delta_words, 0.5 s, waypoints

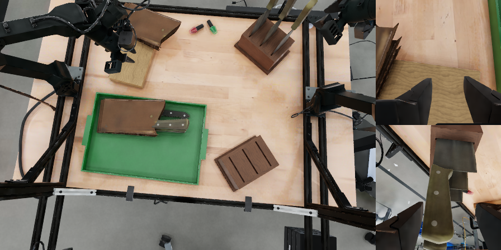R 384 665 448, -38 85 37, -63 5 -78, 47. L -180 832 409, 49 87 -6, -13 0 -99, 28. Camera 967, 1 98 20, 100 -1 0

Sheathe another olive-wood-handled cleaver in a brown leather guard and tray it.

R right 5 up 1 away 10 tipnear 2 cw 4 tipleft 1 open 1 L right 59 up 48 away 143 tipnear 3 cw 22 tipright 9 open 1
